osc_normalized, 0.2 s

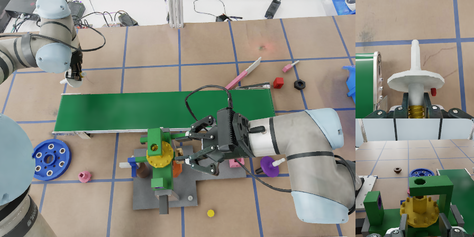R 337 -7 269, 4 88 -47, 100 -4 1, 44. L 687 374 101, 0 22 -98, 100 -4 -1, 21. Camera 179 -22 807, 41 3 -91, -2 -100 -5

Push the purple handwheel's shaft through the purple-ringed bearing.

[-0.008, -0.179, -0.143, -0.310, -0.043, 0.054, -0.92, -0.159, -0.154, 0.207, -0.154, 0.029, -0.016, 1.00]
